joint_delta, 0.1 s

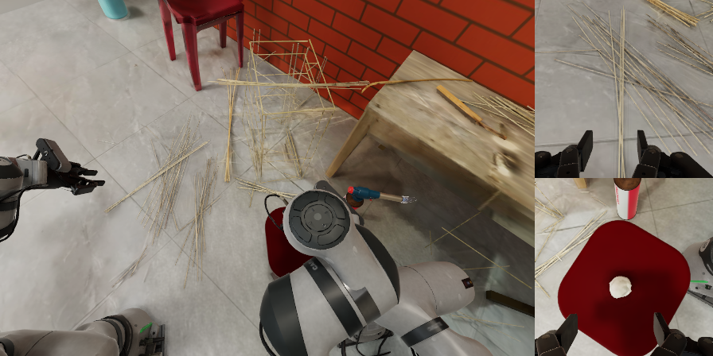R joints 2 -70 45 -151 27 91 82, 172 -169 339, 13 -23 -96, -87 -49 0, 80. L joints -12 -2 33 -143 -50 138 114, 489 466 192, 32 -45 -83, -82 -57 -1, 51. Camera 66 -3 919, 43 -14 -89, -16 -98 8

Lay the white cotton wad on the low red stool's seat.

done
